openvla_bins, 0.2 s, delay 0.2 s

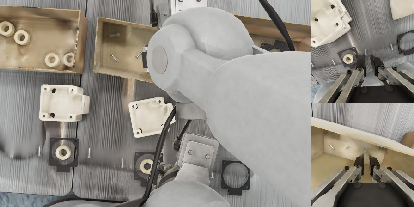R 21 -78 652, -6 -8 100, 99 -10 5, 14. L 36 122 657, 0 2 100, 96 30 -1, 13. Camera 688, 0 -2 -100

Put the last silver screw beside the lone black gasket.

127 127 131 128 128 128 34 128 128 132 128 128 128 33
